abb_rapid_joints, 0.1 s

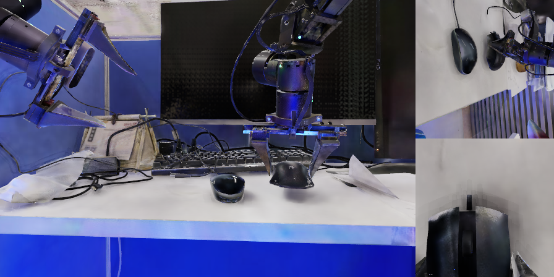R joints 22 121 95 -48 10 34, 444 -160 45, 29 -6 -96, -24 -97 -1, 65. L joints -8 84 54 -13 47 -32, 353 125 163, 38 -79 -48, -14 -56 82, 87. Camera -29 -10 120, 100 0 -4, 0 -100 1
T_ROB_R: MoveAbsJ [21.6,120.6,94.9,-48.4,10.1,34.0], vmax, fine, tool0;
T_ROB_R: g_MoveTo 64.8;
T_ROB_L: MoveAbsJ [-7.7,83.8,54.3,-13.3,46.9,-31.9], vmax, fine, tool0;
T_ROB_L: g_MoveTo 87.3;

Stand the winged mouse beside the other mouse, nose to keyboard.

T_ROB_R: MoveAbsJ [23.1,119.9,94.4,-46.3,9.2,25.2], vmax, fine, tool0;
T_ROB_R: g_MoveTo 40.1;
T_ROB_L: g_MoveTo 87.8;
